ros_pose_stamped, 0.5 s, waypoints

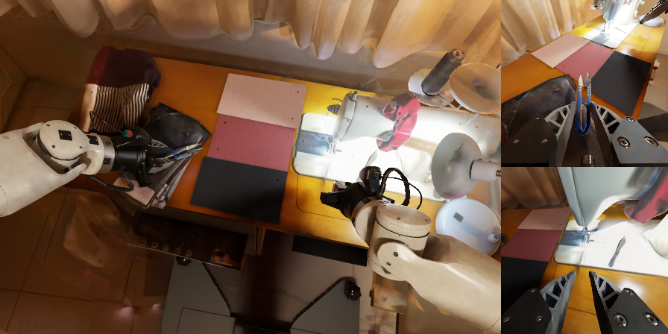R 403 -134 71, 65 17 -74, 8 -98 -16, 24. L 440 265 63, 35 -61 -71, -87 -50 -1, 23. Camera 117 32 800, 39 5 -92, 11 -99 -1
right_pose: {position: {x: 0.4035, y: -0.1338, z: 0.0712}, orientation: {x: -0.933, y: -0.009, z: -0.348, w: 0.090}}
right_gripper: {position: 0.0241}
left_pose: {position: {x: 0.4400, y: 0.2649, z: 0.0628}, orientation: {x: 0.799, y: -0.465, z: 0.331, w: 0.190}}
left_gripper: {position: 0.0230}

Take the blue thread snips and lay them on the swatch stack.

right_pose: {position: {x: 0.4133, y: -0.1496, z: 0.0611}, orientation: {x: -0.920, y: 0.085, z: -0.382, w: 0.014}}
right_gripper: {position: 0.0230}
left_pose: {position: {x: 0.4447, y: 0.3012, z: 0.0608}, orientation: {x: 0.853, y: -0.352, z: 0.357, w: 0.146}}
left_gripper: {position: 0.0000}
